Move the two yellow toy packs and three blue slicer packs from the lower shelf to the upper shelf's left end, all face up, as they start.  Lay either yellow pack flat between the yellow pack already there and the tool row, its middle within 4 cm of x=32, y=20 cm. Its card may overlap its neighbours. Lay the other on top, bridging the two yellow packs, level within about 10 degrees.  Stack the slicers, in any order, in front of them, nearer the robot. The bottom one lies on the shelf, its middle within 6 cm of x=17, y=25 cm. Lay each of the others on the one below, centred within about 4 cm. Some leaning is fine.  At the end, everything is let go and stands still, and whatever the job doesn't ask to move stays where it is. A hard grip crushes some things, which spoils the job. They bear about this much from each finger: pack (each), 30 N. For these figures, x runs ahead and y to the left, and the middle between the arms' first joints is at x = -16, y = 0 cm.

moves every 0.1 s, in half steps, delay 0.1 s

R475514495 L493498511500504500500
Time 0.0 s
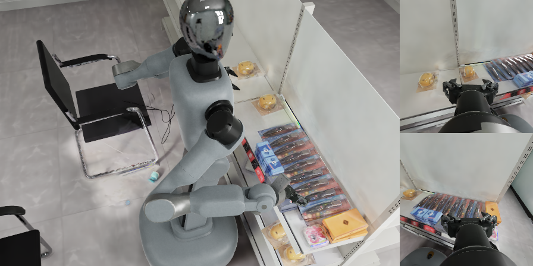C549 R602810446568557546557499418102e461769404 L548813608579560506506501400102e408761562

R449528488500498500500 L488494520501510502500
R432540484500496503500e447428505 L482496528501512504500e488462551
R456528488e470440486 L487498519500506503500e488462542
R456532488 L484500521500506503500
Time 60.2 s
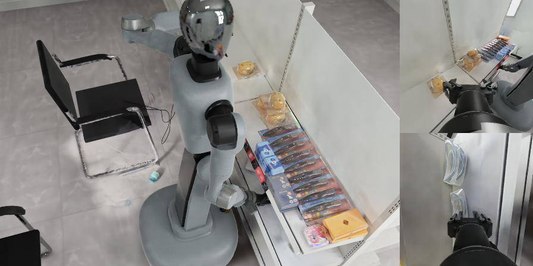C549 R601927501577557528445582485037e516808439 L528804639566567467455500411102e415729605

R500500500500500500500
R500500500500500500500
hold
hold
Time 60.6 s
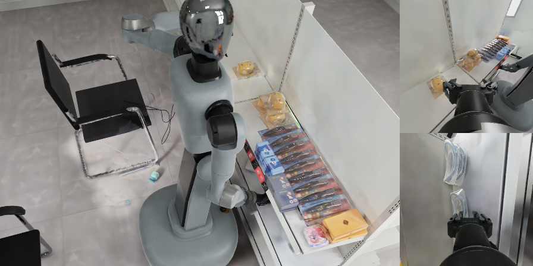C549 R602927502577557528445582486036e518808440 L528804639566567467455500411102e415729605

R512502505
R527502511
R534502513
R535502510
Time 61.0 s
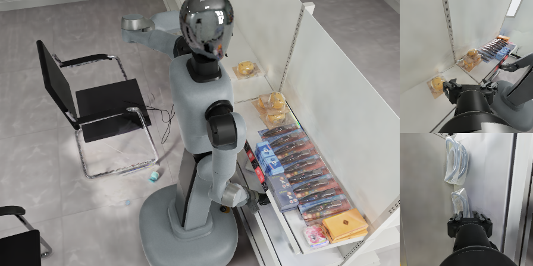C549 R605927503578556529445583486036e521808441 L528804639566567467455500411102e415729605

R533502509
R533502509
R535502507
R534502506
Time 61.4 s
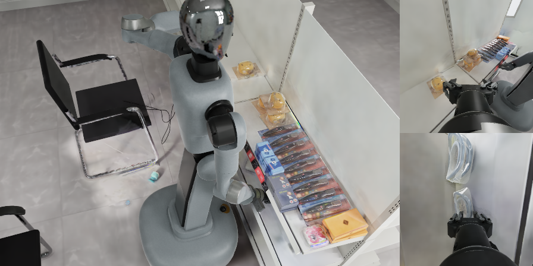C549 R612927506578556529446583485036e525808445 L528804639566567467455500411102e415729605

R531500506500504500500
R525496505
R515496503500502497500e519498505
R516492500e518498500
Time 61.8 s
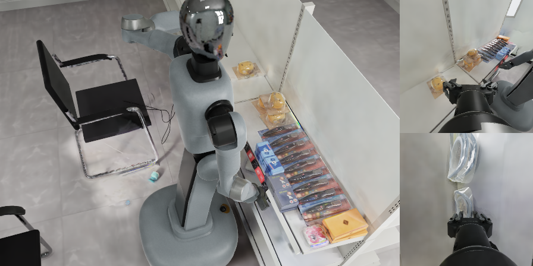C549 R617927507578556528445583487036e529808448 L528804639566567467455500411102e415729605

R517488504500498494500
R521484503502500493500
R521484506500500494500
R514488507
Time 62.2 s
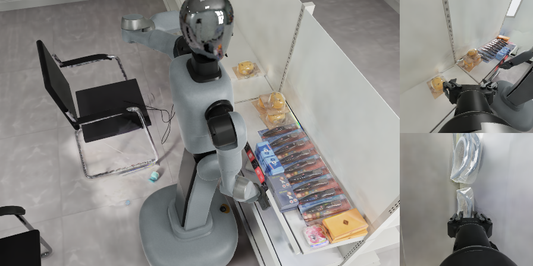C549 R620925507580554528448584487036e531808449 L528804639566567467455500411102e415729605

R509492505
R505496503
R504496502
R504496502
R504496502
R504496502
R503498500
hold
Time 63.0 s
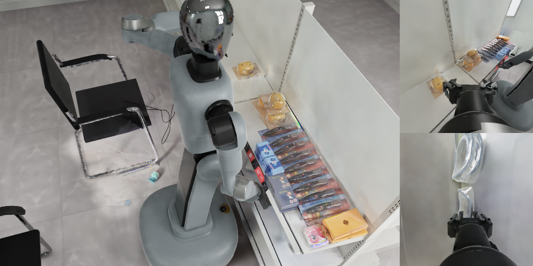C549 R621924508580553528449585487036e532808449 L528804639566567467455500411102e415729605

hold
hold
R500500500500500500494
R500500500500500500494
R500500500500500500487
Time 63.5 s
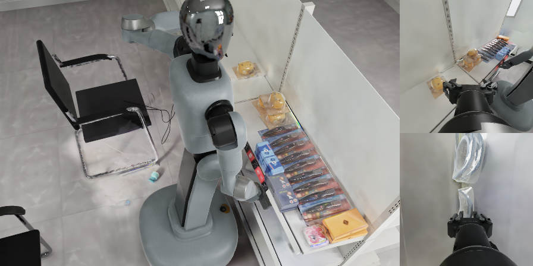C549 R621924508580553528449585487034e532808449 L528804639566567467455500411102e415729605

R500500500500500500487
R500500500500500500487
R500500500500500500487
R500500500500500500489
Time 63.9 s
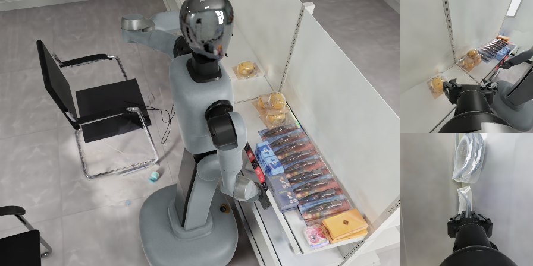C549 R621924508580553528449585487019e532808449 L528804639566567467455500411102e415729605

R501500502500500500490
R501500502502500499494
R501498502502500499494
R500498500500500500494
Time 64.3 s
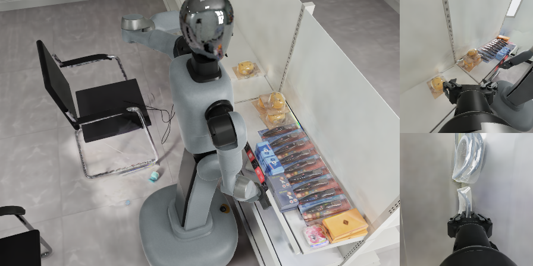C549 R621924508580552528449585487017e532808450 L528804639566567467455500411102e415729605

R500498500500500500504
hold
hold
R479488494502496496500
R458476488504492489500
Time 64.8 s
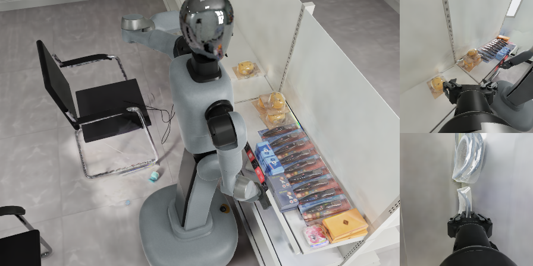C549 R621923508581552529450586487017e531808448 L528804639566567467455500411102e415729605

R438474479502492490500
R427480475499492496500
R435480481500494497500
R438478482500494497500
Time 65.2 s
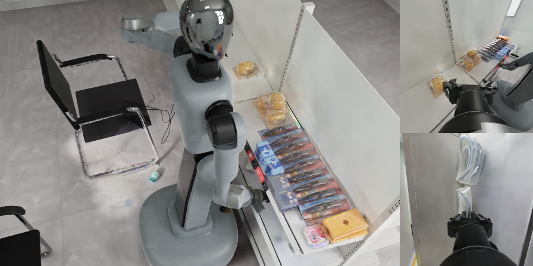C549 R611917504582546533456589486017e523808436 L528804639566567467455500411102e415729605

R432476481499492498500
R427476475499492498500
R449488486
R449488486500496500500
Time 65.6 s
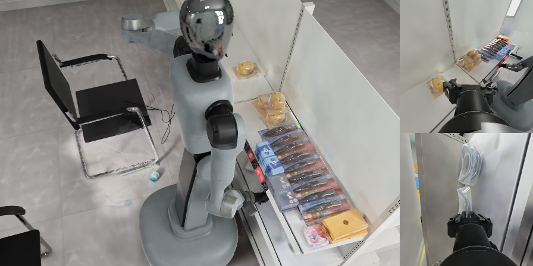C549 R600912500582544537459590484017e516805425 L528804639566567467455500411102e415729605

R442478481499494498500
R427478472497494500500
R449488483
R452488480500496500500
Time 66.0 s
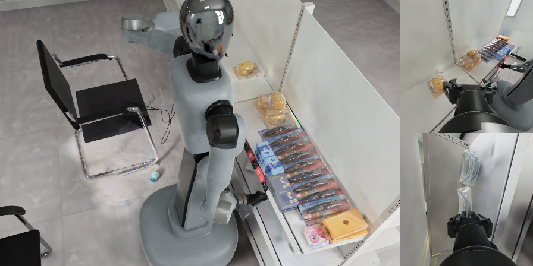C549 R589908496581543539461590482017e510802417 L528804639566567467455500411102e415729605

R447480468
R432484456497496500500
R453490474
R460494468
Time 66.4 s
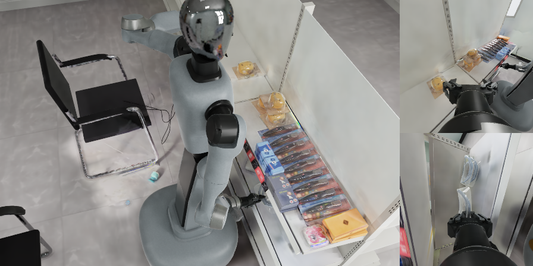C549 R580904491581542541463591481017e505798410 L528804639566567467455500411102e415729605

R457488455500502500500e461476472
R446490438e452470467
R461496460
R470494458498502501500
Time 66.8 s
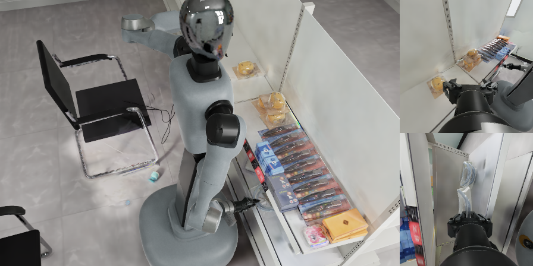C549 R572901483581541541463591482017e499794405 L528804639566567467455500411102e415729605

R466490447498504501500
R453496432498506504500
R467498457
R470496458
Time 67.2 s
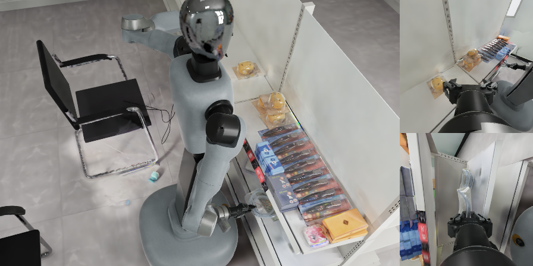C549 R566899473582542538462591482017e495790400 L528804639566567467455500411102e415729605

R465490446500504500500
R454494429e466468479
R466500456
R470496452497504503500
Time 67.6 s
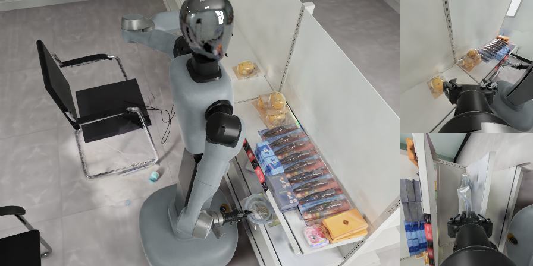C549 R560897464583541537462591484017e491785396 L528804639566567467455500411102e415729605

R467488445498506501500
R455490434
R467494457
R465476449498504501500
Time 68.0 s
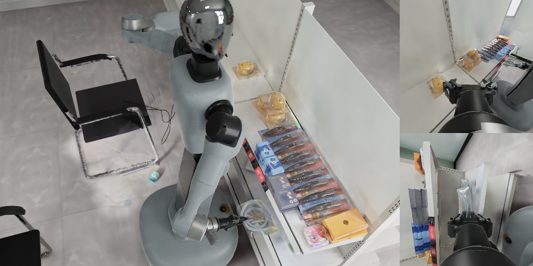C549 R554894454584541535462591484017e488780392 L528804639566567467455500411102e415729605

R455452431502508499500
R450430427
R458414441500504500500
R478396464502504496500e473412455
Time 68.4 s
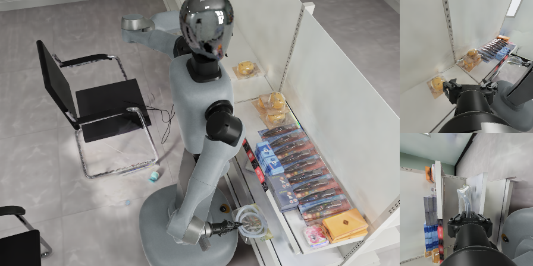C549 R547883442586540532463592486017e484769385 L528804639566567467455500411102e415729605

R485394482e474412462
R494388492500504497500
R497386497502502496500
R498386501503502497500
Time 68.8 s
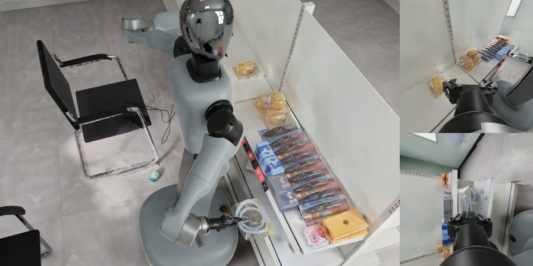C549 R545860438588537531466593488017e481752376 L528804639566567467455500411102e415729605

R498388501502502496500
R500388513502498496500e500414479
R503392519502494499500e501412483
R512402539502488499500
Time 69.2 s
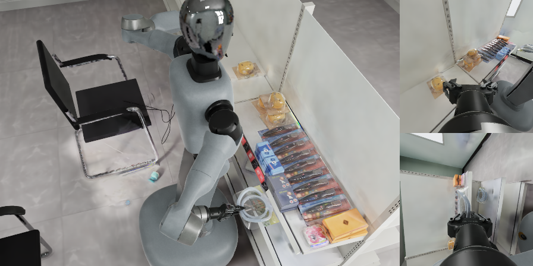C549 R546837440589533532469595489017e484736370 L528804639566567467455500411102e415729605

R517414564502480499500
R519444573502476499500
R517470570500476500500e524486491
R517480567500476500500e512492495
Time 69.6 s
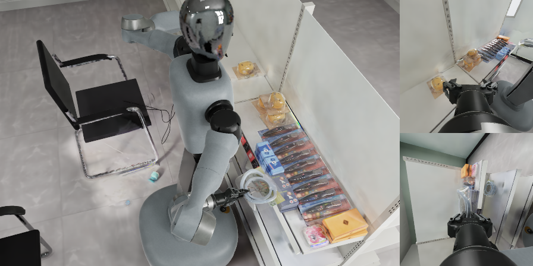C549 R549822452584531545473595485017e492727366 L528804639566567467455500411102e415729605

R512488537500488500500
R511496541500486500500
R513502559498480501500
R521496571500476500500e516516497
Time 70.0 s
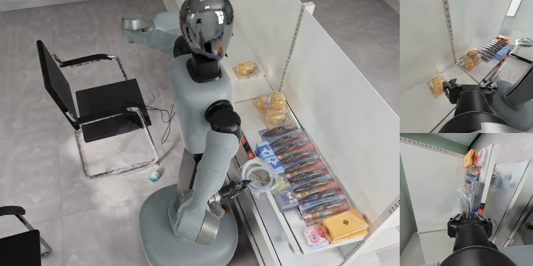C549 R552821463578531555475595482017e495727365 L528804639566567467455500411102e415729605

R512498545501484502500e494506502
R516498538500486500500
R515502558498480501500
R521496571500476500500
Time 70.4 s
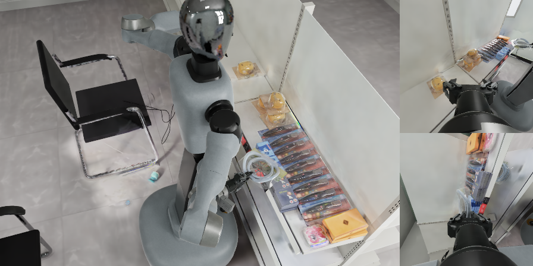C549 R555821474569531565477595478017e498730365 L528804639566567467455500411102e415729605

R512498545500486500500
R512498545499486498500e507522502
R512504561498478501500
R522496570500476500500
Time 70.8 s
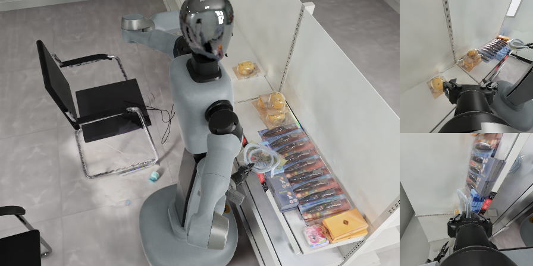C549 R557821486559532574480595475017e502736364 L528804639566567467455500411102e415729605

R513498544500486500500
R509498545500486500500
R506506560498478501500
R516498572499476498500
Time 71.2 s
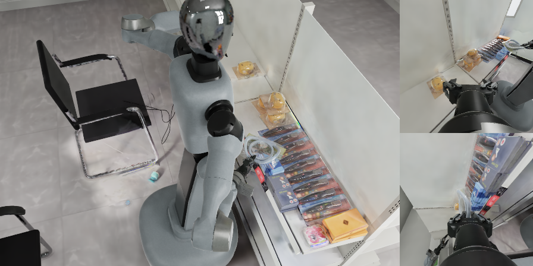C549 R559821497548532582483595472017e505743365 L528804639566567467455500411102e415729605

R513498544499486498500e496540514
R509500545499486498500e493544516
R505508559497480500500
R512504571499478498500
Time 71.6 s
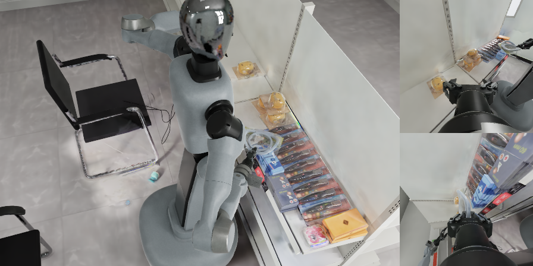C549 R561821509536533587488594469017e506753368 L528804639566567467455500411102e415729605

R508504543498488501500
R505506543497488500500
R493512560496478501500
R502508571497476500500
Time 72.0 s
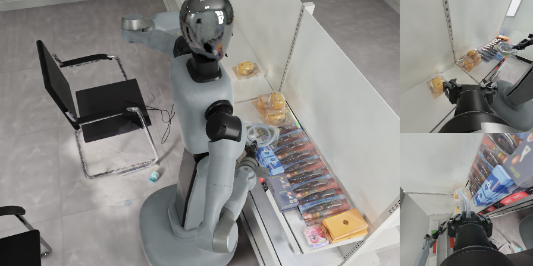C549 R561822520524535591492594466017e509764374 L528804639566567467455500411102e415729605

R506506545500488500500
R502508546498488501500e509552539
R488516560494480502500
R495510572497478500500
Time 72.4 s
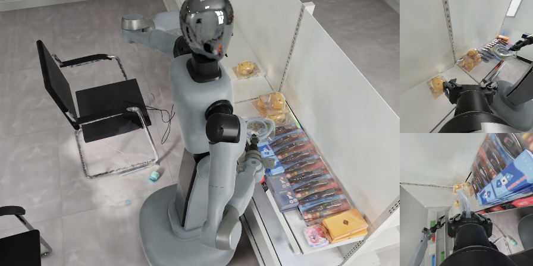C549 R560824531511537592496593464017e513776381 L528804639566567467455500411102e415729605

R497508547500486500500
R498512544497488500500
R489518559493482501500e558540548
R491514573496480501500e576544559
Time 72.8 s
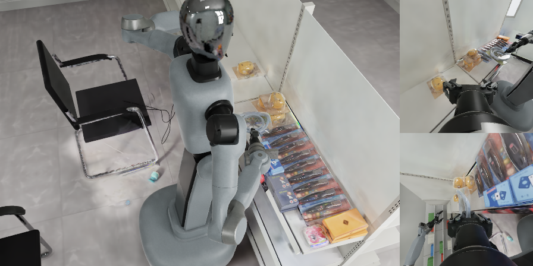C549 R559826543500538592501592462017e520787391 L528804639566567467455500411102e415729605

R493512545497486500500
R493518542493488501500
R489526556490486501500e559526555
R491520573492486499500e572526567
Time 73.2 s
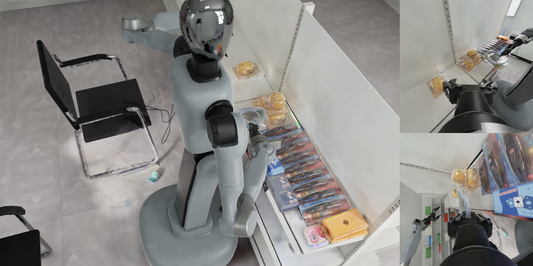C549 R557828553490542590505591459017e531793401 L528804639566567467455500411102e415729605

R495518544492490499500
R493522542492494499500
R491536552489492499500
R488536560489492499500e555512563
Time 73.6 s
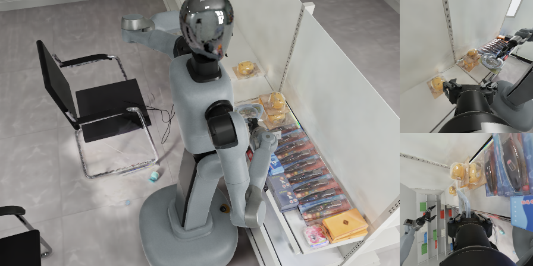C549 R556832564484547587509588454017e541797412 L528804639566567467455500411102e415729605

R496542542490496498500e554500543
R498548523493496498500
R497546513494498500500
R499532508
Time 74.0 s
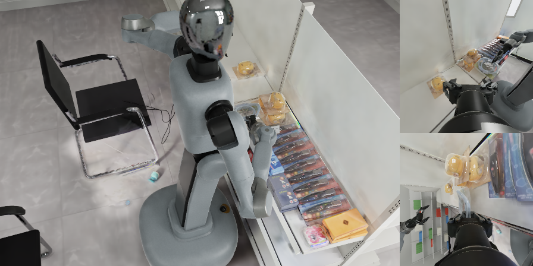C549 R555840572482552584512586450017e548799420 L528804639566567467455500411102e415729605

R498524504e527490504
R500524500e531488500
R502528496
R500522497
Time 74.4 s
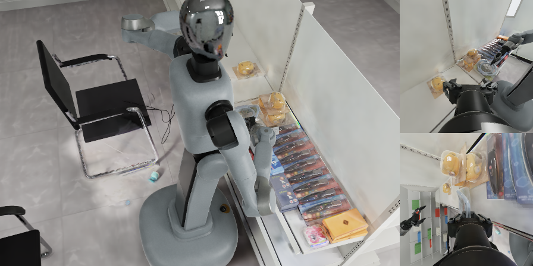C549 R555844573482552583512585449017e552798422 L528804639566567467455500411102e415729605

R499518498
R499516498e518492500
R499518498e521490500
R500520497
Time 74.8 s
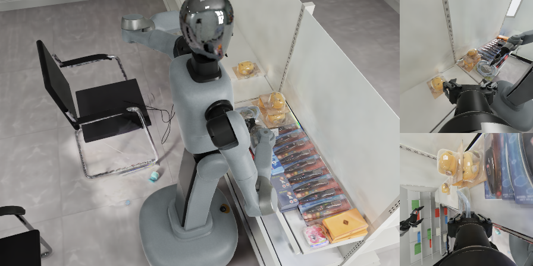C549 R555847573482552583512585450017e553797422 L528804639566567467455500411102e415729605

R500514497
R499508498
R499504498
hold
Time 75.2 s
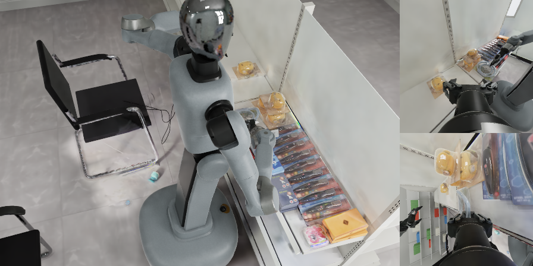C549 R556848573482552583512585449017e554796422 L528804639566567467455500411102e415729605

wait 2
R499502498498498501520
R499502498498498501520
R500500500500500500515
hold
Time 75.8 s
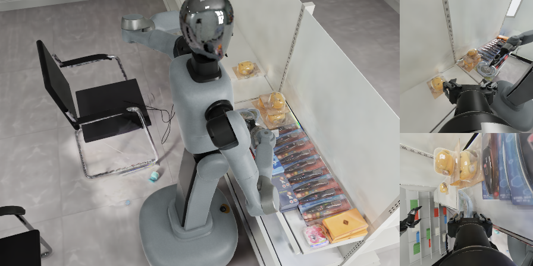C549 R556849573481553583512585449034e555796422 L528804639566567467455500411102e415729605

hold
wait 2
R503494482497500500500
R507488465
R514478452494502500500
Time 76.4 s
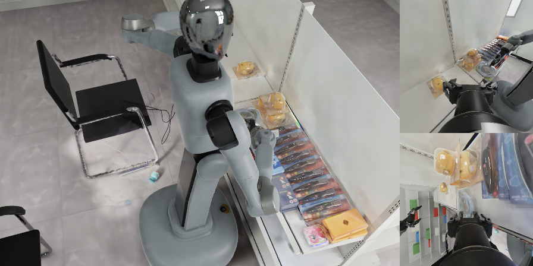C549 R556848571481553582512585448036e555795420 L528804639566567467455500411102e415729605

R516472447494504500500
R518442446500512500500
R520422439506520500500
R525416430508528501500
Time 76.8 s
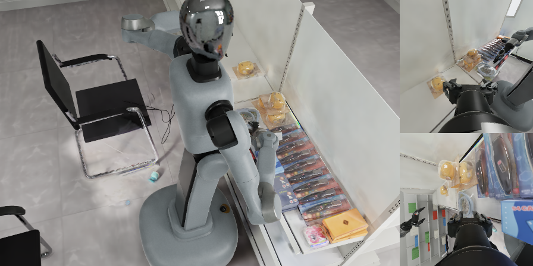C549 R559840560486555582509584446036e553791409 L528804639566567467455500411102e415729605

R532428423508532501500
R531448427507530499500
R530464436506528498500
R526474447504524499500
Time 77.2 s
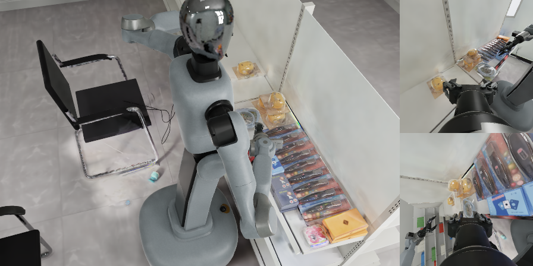C549 R566827546505550587497587450036e546782392 L528804639566567467455500411102e415729605

R523478444504524499500
R525478437504526499500e454458448
R519484442503522500500e456462456
R517486439504522499500
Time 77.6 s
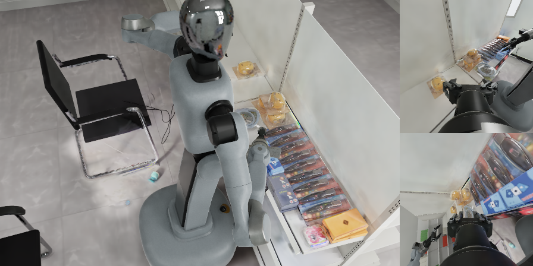C549 R571822535521547586489588455036e538773382 L528804639566567467455500411102e415729605

R513490432503524497500
R506496430502524499500
R499498430503522497500
R497502427502522499500
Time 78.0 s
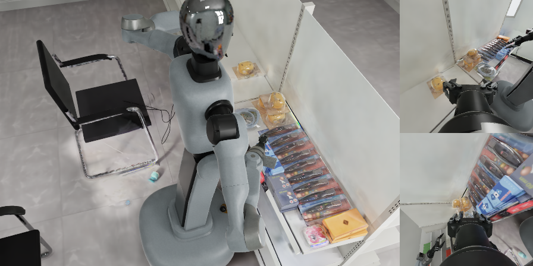C549 R574819522536543583483590460036e532763373 L528804639566567467455500411102e415729605

R494506424500522500500
R494504453500514500500
R490508454500512500500e483466486
R490504438503518497500e480458483
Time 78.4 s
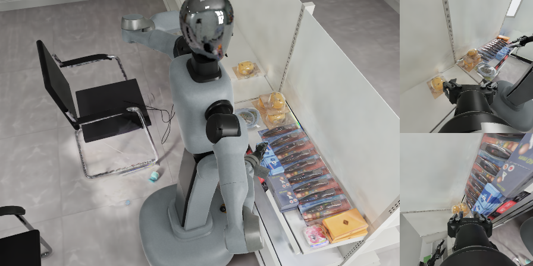C549 R573820509548541578479591464036e529752368 L528804639566567467455500411102e415729605

R484514425500520500500
R489516452498512501500
R489512452499510498500
R490508435500516497500
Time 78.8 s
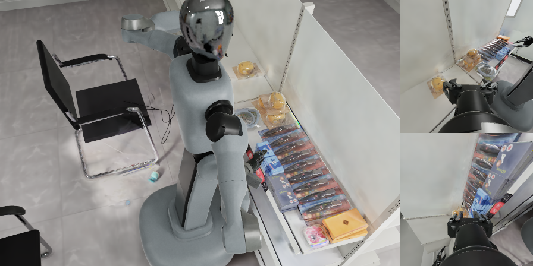C549 R571820498557539573476592469036e527745365 L528804639566567467455500411102e415729605

R483518423500520500500e478466490
R487516453498512501500e474482493
R489518452498512501500
R491514437502518499500
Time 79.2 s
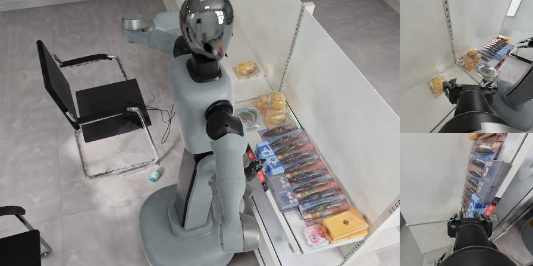C549 R569821487565538566474593473036e524740364 L528804639566567467455500411102e415729605

R484524425500520500500
R489518452497512500500e469488497
R491524455497512500500e455496499
R494532443500516500500
